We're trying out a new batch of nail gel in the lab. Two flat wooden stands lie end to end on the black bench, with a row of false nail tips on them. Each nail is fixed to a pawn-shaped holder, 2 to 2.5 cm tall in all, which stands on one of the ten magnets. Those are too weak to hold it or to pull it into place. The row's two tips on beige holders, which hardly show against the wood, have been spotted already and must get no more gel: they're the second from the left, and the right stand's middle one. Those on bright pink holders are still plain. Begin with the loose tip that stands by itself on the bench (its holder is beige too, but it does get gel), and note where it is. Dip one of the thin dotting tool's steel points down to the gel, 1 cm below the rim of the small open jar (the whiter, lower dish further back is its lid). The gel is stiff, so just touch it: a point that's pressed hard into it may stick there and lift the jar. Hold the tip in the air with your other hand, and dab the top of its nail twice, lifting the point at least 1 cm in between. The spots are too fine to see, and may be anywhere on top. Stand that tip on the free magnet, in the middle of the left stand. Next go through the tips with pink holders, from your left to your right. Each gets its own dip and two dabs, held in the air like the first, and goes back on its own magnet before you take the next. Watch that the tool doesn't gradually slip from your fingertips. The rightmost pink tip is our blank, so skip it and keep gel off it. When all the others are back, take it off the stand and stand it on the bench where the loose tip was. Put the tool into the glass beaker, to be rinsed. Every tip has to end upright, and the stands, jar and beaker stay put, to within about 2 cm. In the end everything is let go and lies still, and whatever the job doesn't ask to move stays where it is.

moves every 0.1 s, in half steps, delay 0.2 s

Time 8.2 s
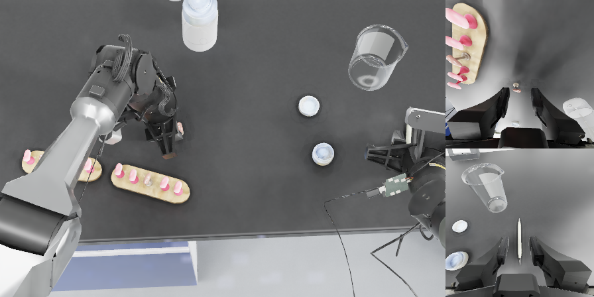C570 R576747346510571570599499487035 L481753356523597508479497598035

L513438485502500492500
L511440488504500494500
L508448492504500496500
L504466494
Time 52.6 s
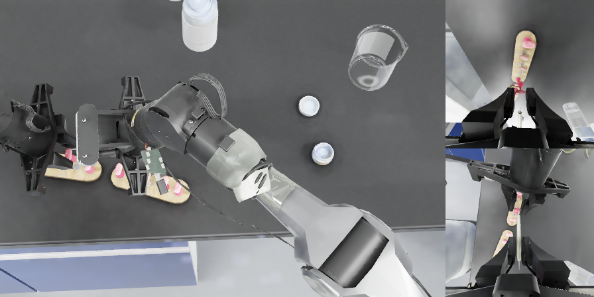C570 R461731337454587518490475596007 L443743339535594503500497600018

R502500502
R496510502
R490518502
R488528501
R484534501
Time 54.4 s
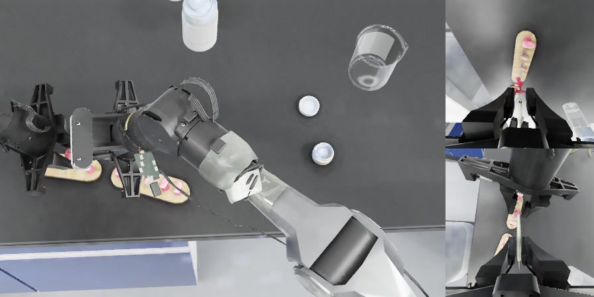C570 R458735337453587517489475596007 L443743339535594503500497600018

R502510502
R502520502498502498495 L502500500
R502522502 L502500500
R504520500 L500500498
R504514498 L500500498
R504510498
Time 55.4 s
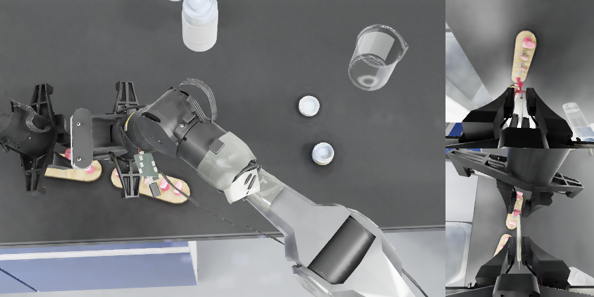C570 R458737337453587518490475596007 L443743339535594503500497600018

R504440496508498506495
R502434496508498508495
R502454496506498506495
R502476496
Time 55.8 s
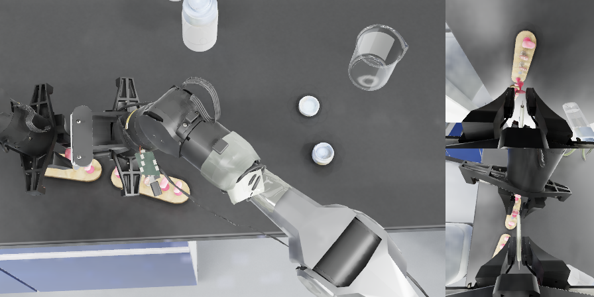C570 R458733338452586519491473596007 L443743339535594503500497600018

R500514498498500498495
R500540500494500494495
R498552502492500492495
R498558500492500492495
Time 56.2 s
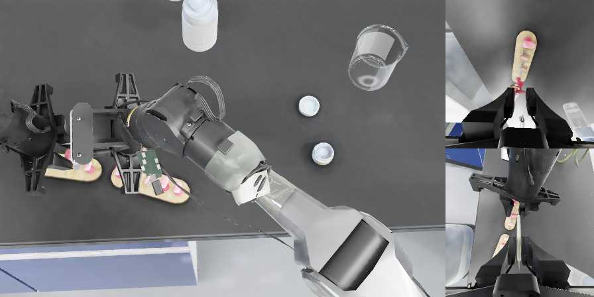C570 R458729337451585521491472595007 L443743338535594503501497600018

R500536500494500494495
R500512500
hold
R502504498
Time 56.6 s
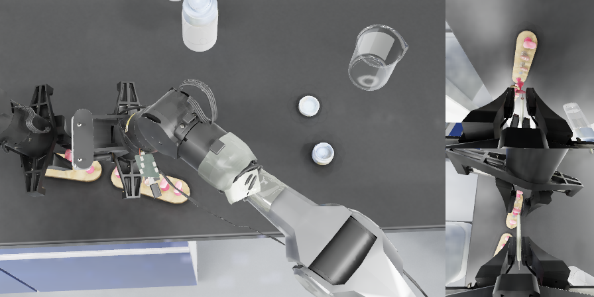C570 R458737337454587518490475596007 L443743338535594503501497600018

R502502498
R502502498
R504488498 L502510502498500500490
R506474498 L500522502496500502490
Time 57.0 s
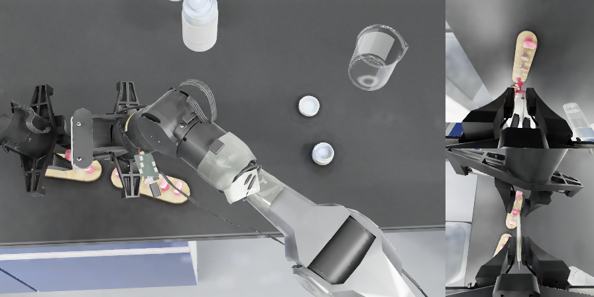C570 R458737338454587518491475596007 L443743338535594503501497600018

R512458499 L500538502
R518444501502500498495 L502556502494498502490
R552456504504500490495 L502556500
R584464510507500484495 L502548496
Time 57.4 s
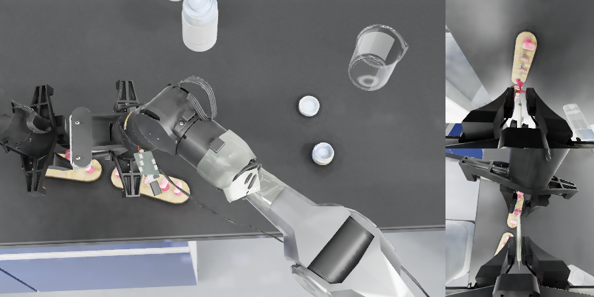C570 R459735337455588516489477597007 L443744339535594503500497600018

R615476515509500476495 L504530496
R633488518509498472495 L504520496
R643496518509496468495 L506516498
R645498516509496466495 L506514496
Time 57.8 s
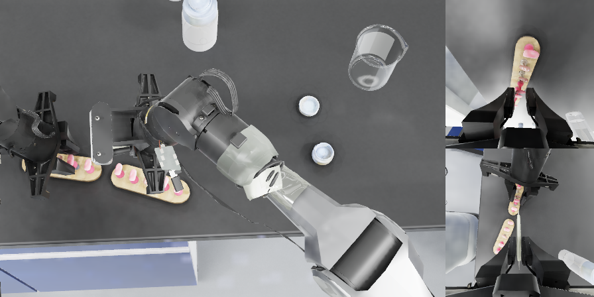C570 R471729337464591518487476596007 L442750339534594502500498600018

R646502514510496464495 L506514496
R648506512510496464495 L506514496
R650510511508496462495 L504512496
R652512511506496460495 L504506498
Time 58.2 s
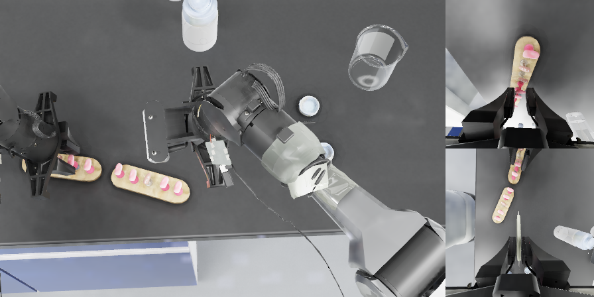C570 R493727339478595523482473595007 L442751339534594502500498600018

R652510511508496460495
R654512509508496458495
R654512507508496458495
R654512509508496458495
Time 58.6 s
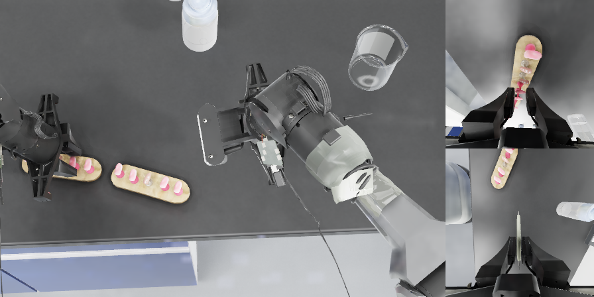C570 R513726340492596527477472593007 L443752338534594501500499600018

R638512510508496460495
R624514509506496464495
R596536508501496470495
R572558507497496474495
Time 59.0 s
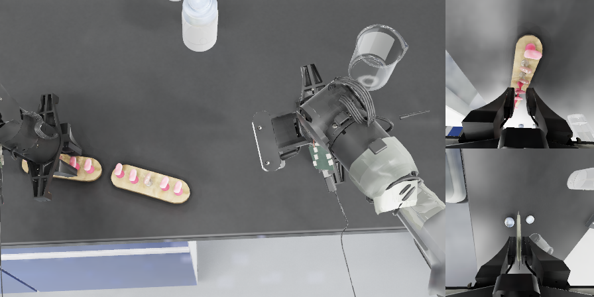C570 R537725341510594533472471591007 L443752338534594501500499600018

R548570504493496478495
R532570503493496482495
R526556503493498484495
R524542501493498486495
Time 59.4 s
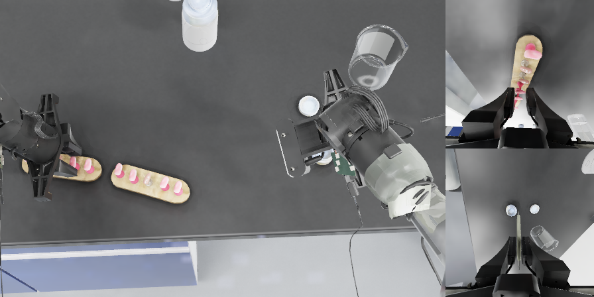C570 R545728342516592535469471591007 L443752338534594501500499600018

R524532501493500486495
R524530499493500486495
R524530499493500486495
R524528499493498486495
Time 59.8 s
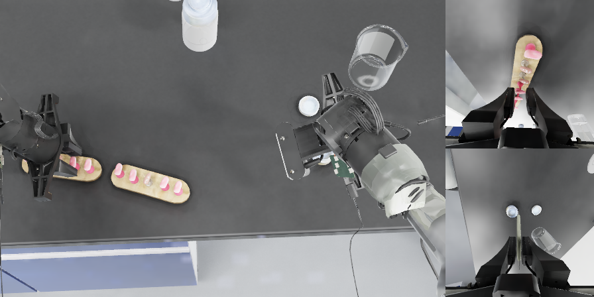C570 R545732342516592535468472590007 L443752338534594501500499600018

R520524497494500490495
R514516497494500492495
R508508496
R504502498
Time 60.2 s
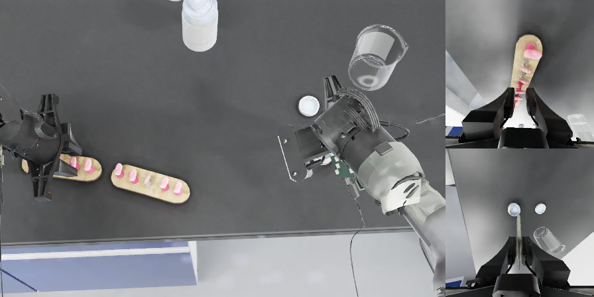C570 R547735342520592533466475591007 L443752339534594501500499600018

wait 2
R502508498 L500490500
R504518496 L500482498
R504524496 L502480498
R504526498 L502482500
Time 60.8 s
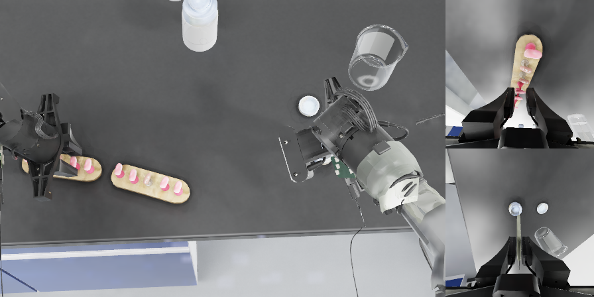C570 R548736342522592532466477591007 L443752338534594500500500600018

R498516502 L500490502
R498510504 L500498504
R498504502 L498496504
R498504502 L498496504
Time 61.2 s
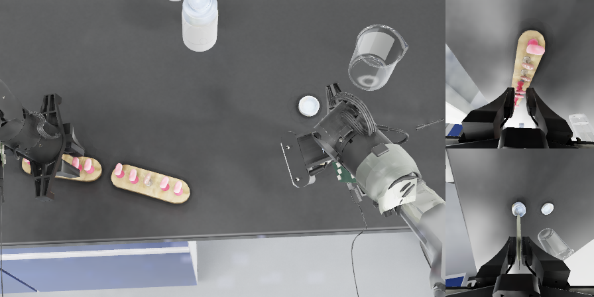C570 R549739341523592531466478591007 L444751338535594499500501600018

R498504502 L496496504
R498504500 L496496504
L496496504
L496496504
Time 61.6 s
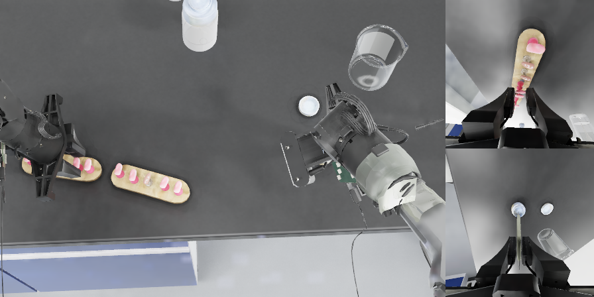C570 R549739341522592531466477591007 L444751338535594499500501600018

L496502502
L496508502
L496508500
L498504500
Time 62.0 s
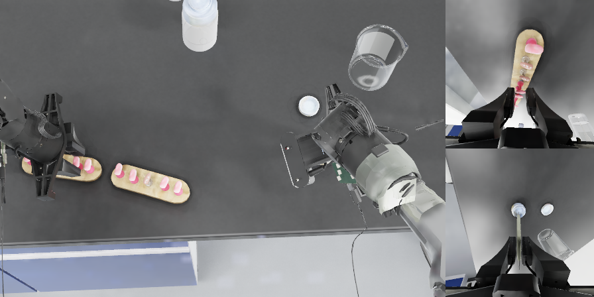C570 R549739341522592532466477591007 L444751338534594500500500600018

L498504500500502500518
L498504500500500500518
L498502498500500500512
hold
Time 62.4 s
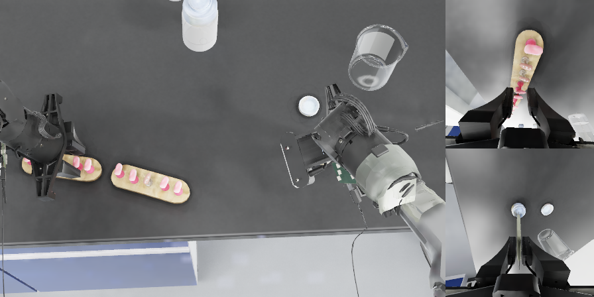C570 R549739341522592532466477591007 L444752339534594500500500600022

hold
hold
L498486500
L498474500
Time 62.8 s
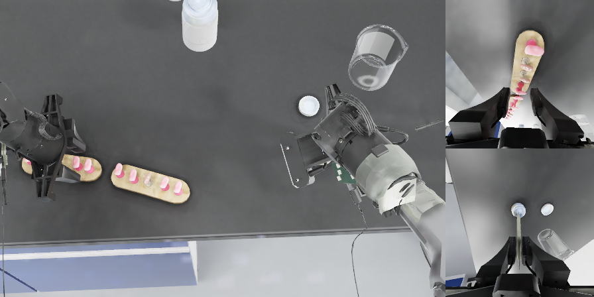C570 R549739341522592532466477591007 L444752338534594500500500600034

L504460498500504498500
L508448498502506498500
L522456497502514500500
L534470493502520500500
L532492493500520502500
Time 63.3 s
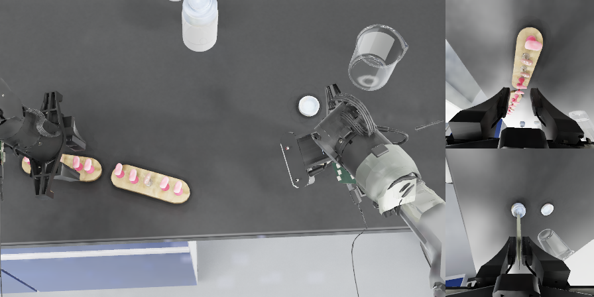C570 R549739341522592532466477591007 L445749338535594499501500600034

L524510495500518502500
L512518499500510502500
L504524498500506502500
L500518500
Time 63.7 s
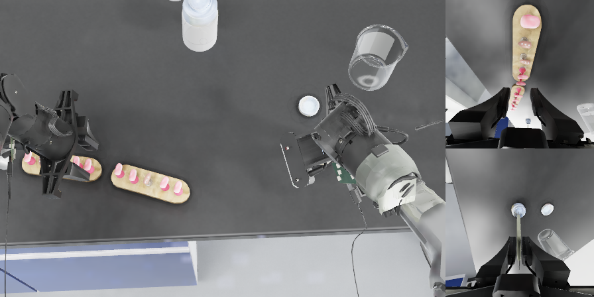C570 R549739341522592532466477591007 L450748337535593497510500599034

L500512498
L502506498
hold
hold
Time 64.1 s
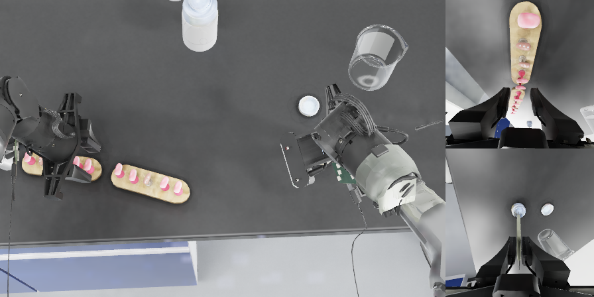C570 R549739341522592532466477591007 L450750337535594497512499599034

hold
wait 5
R500508498 L498502500500502502500
R500518498 L498504500500504504500
R500516498 L498508500502506506500
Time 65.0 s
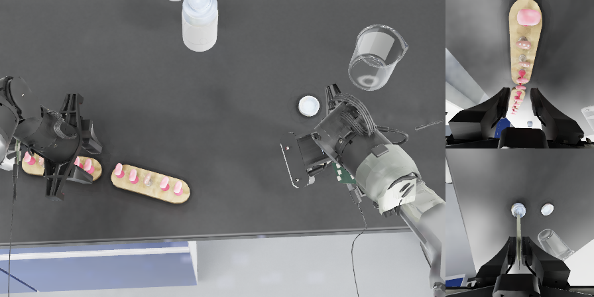C570 R549739341522592532466477591007 L450750337535594496512500599034

R500510500 L498508500502508506500
R500506498 L500508502502508506500
R498506498 L498510500502510508500
R498490498 L498508502504508508500
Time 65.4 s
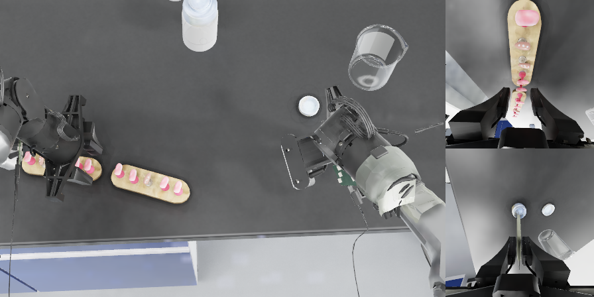C570 R549741341522592532466476591007 L450751337532595495515500599034

R498474500 L498506504504508506500
R496448500 L498504504502504504500
R492424504500500502495
R462426498499502512495
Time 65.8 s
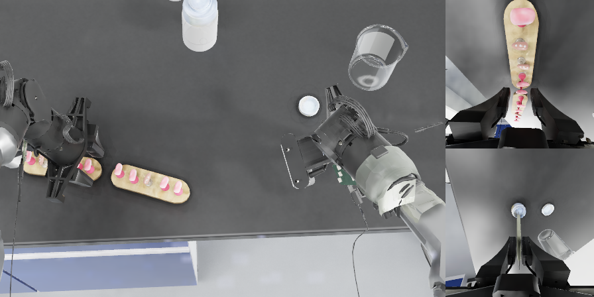C570 R549740341522592532466476591007 L450753337529596494520500598034

R432438491497506522495 L498498504
R395452485495510532495 L498498504
R367458480492512540495 L498498504
R353464478492514546495 L500496504
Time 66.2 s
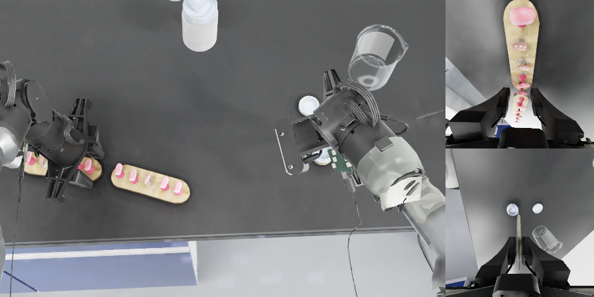C570 R544730342518593531470475592007 L450754336528596494520500598034

R349466475494514548495 L500496504
R347470475494514546495 L500498502502500500476
R345474475492514546495 L500498502502500500476
R341474477490514544495 L500498500500500500487
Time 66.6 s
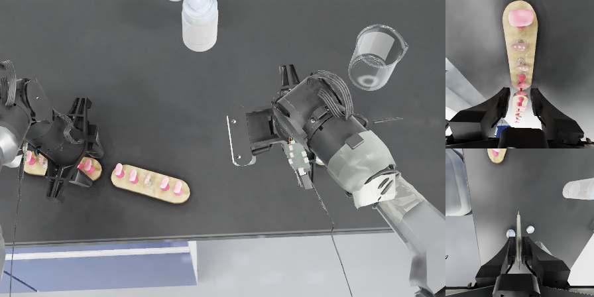C570 R522725340500596528482472594007 L450753337528596494521500598028

R337472479490514544495 L500500500500500500493
R335468479492514544495 L500488500500500500493
R335466477494512546495 L500476500500500500493
R339464477496510548495 L500456500504500498490
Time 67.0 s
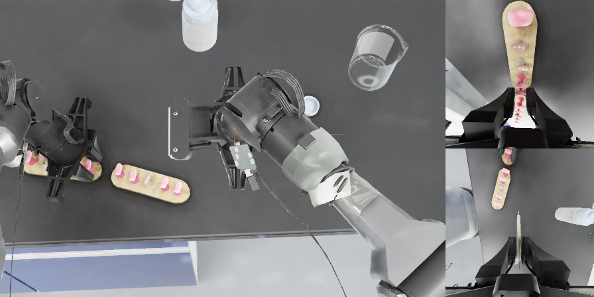C570 R502725338486596525494474596007 L450753337528596494521500598017

R341460477498510548495 L500440496
R369482476496510540495 L500442496506500498490
R401502476493508530495 L500452496
R435506481495504522495 L498472496
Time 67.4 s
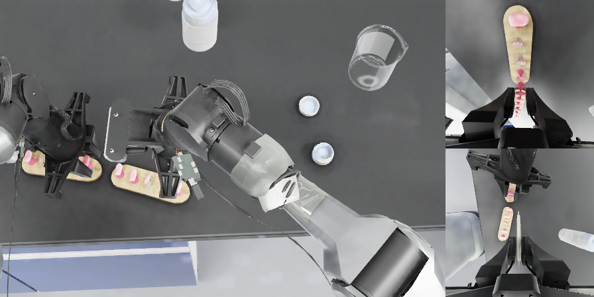C570 R478726335473593524504477597007 L450749337528596495521499598017

R452496490499502520495 L498482498
R462472494503502520495 L498488498
R468460495503500520495 L498490498
R472456493501500520495 L498490498
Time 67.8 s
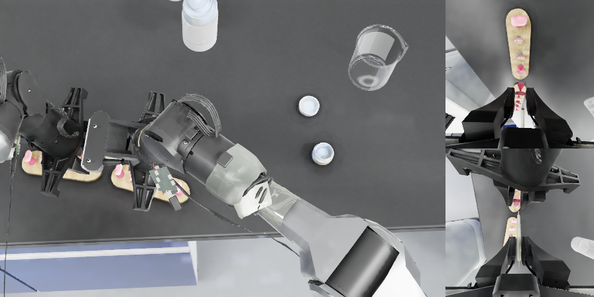C570 R469735333470593521509480598007 L450745337528596497521497598017

R474456491501500518495 L498490498
R474456493501500518495 L498492498
R476454493503500518495 L498494500
R478456493503500516495
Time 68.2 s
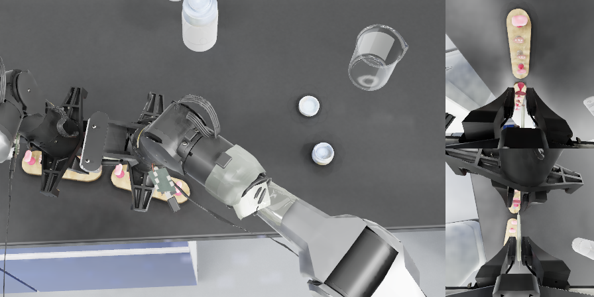C570 R468735333468592521509481598007 L450744337528596497521497598017

R484464495503500512495
R492478498502500506495
R496492500
R498496500
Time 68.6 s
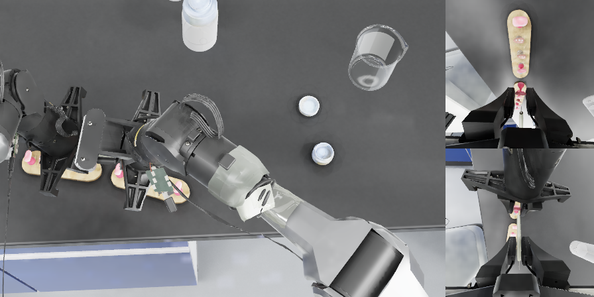C570 R466731332463590522511480597007 L450743337528596497521497598017

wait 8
R492508502
R484518503502498502495
R486522503
R492528504
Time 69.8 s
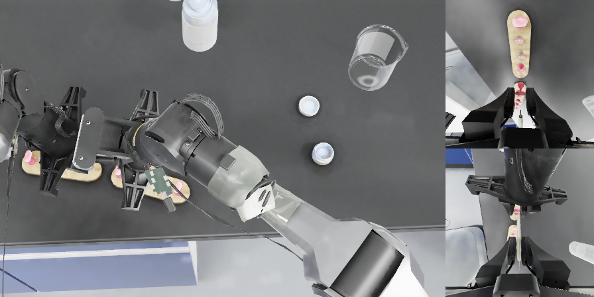C570 R465730332461589523511480597007 L450743337528596497521497598017

R498526502
R502522500
R502522500
R504522500
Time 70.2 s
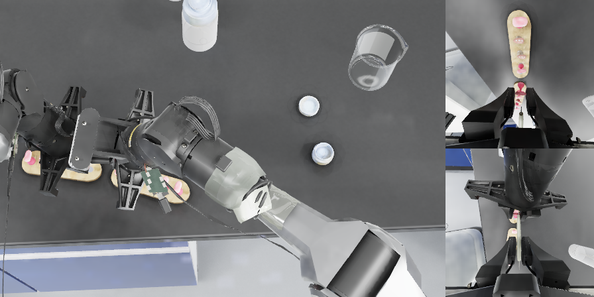C570 R463730333460588524511479597007 L450743337528596497521497598017

R502518500
R502512500
R502504500
hold
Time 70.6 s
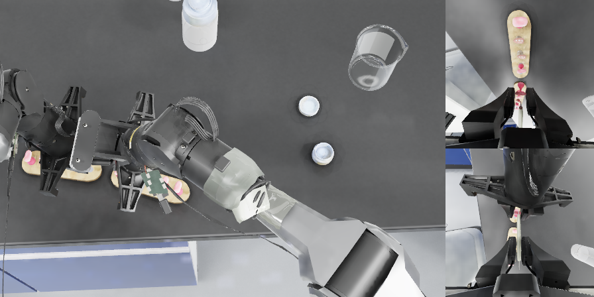C570 R463732332461589523511480597007 L450743337528596497521497598017

hold
hold
hold
R502510500498500498495
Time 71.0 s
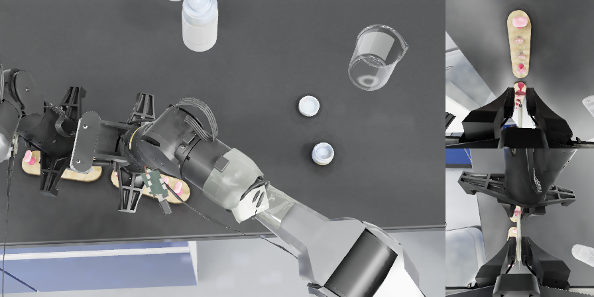C570 R463733332461589523511480597007 L450743337528596497521497598017

R502522500496500496495
R502522500496500496495
R502518502
R502508502
R502506502
R502504502
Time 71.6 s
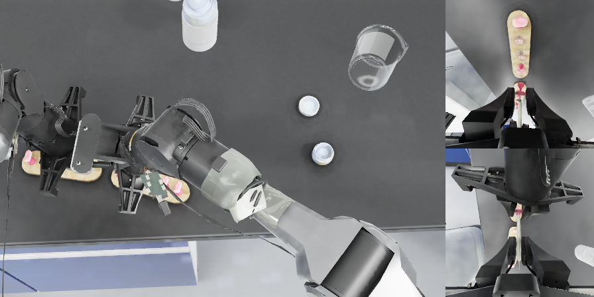C570 R463735332462590522510481598007 L450743337528596497521497598017

R502504502
R504478500502500502495
R504452498506500506495
R504440498506500506495
R504434498508500508495
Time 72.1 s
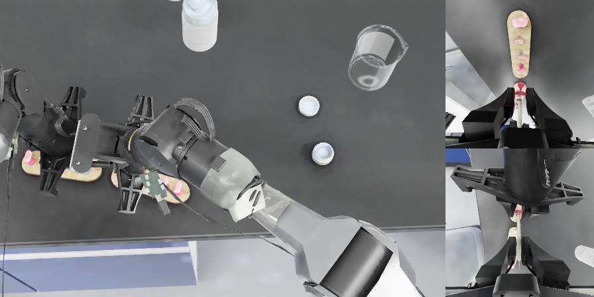C570 R463735332462590522510481598007 L450743337528596497521497598017

R504450498506502506495
R502464500504502504495
R502500502500502500495
R502530502496502496495
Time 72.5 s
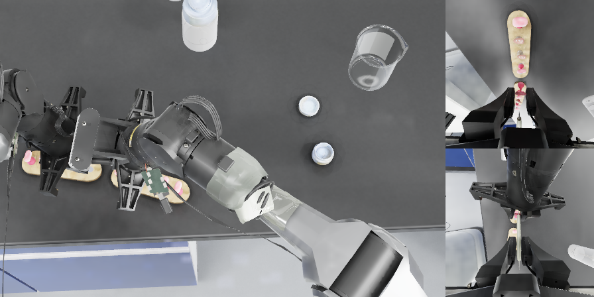C570 R463729332459588524510479597007 L450743337528596497521497598017

R500542504496502494495
R502552504494502492495
R500534504496502494495
R500514504
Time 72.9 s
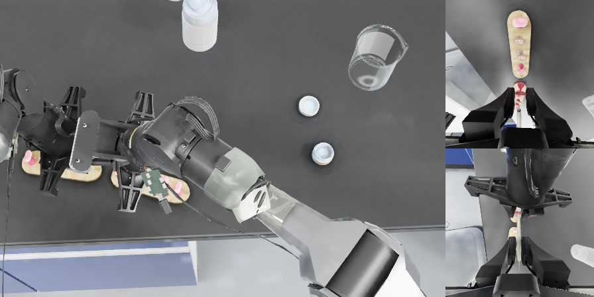C570 R463733332461590522510480598007 L450743337528596497521497598017

hold
hold
hold
hold
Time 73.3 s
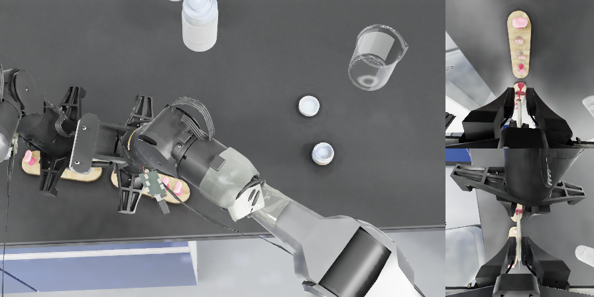C570 R463735332462590521510481598007 L450743337528596497521497598017

R504486500 L500512500
R506468498 L500524500496500500490
R516454499 L502544500
R524442503502500498495 L500562500494500502490
R562452511505496488495 L502564500
R595462516509492480495 L502554498
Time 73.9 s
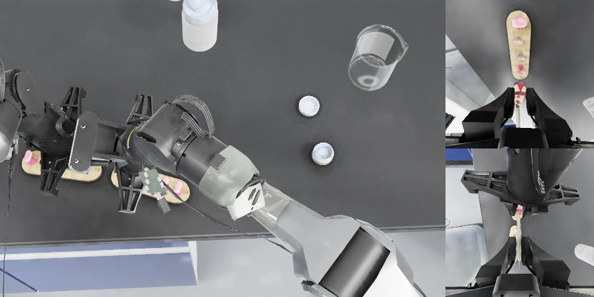C570 R464734332464591520509482598007 L450744337528596497521497598017

R627476520509488472495 L502536496
R643492520509486466495 L504524496
R651498519510484464495 L504518494
R653502519510484462495 L504516494
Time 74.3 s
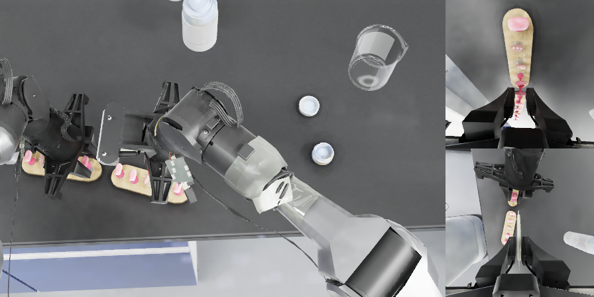C570 R478728334472594521504479598007 L449751338527596496520498598017

R653504517508484460495 L504516494
R653506517508484460495 L504516494
R656506515508484458495 L504514494
R658504513508484458495 L504508496
